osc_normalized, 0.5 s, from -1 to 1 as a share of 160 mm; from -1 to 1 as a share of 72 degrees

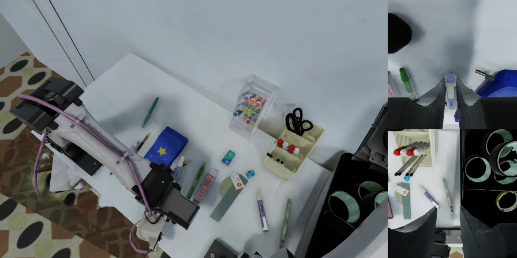R 283 -353 317, 49 -1 -87, 1 -100 2, 30. L 72 -27 13, 9 3 -100, -32 95 0, 12. Camera -36 -187 717, 40 28 -87, 58 -82 0

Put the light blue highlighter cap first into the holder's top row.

[0.000, 0.000, 0.000, 0.000, 0.000, 0.000, 0.31, 0.070, 0.073, 0.367, -0.144, 0.015, 0.031, 1.00]
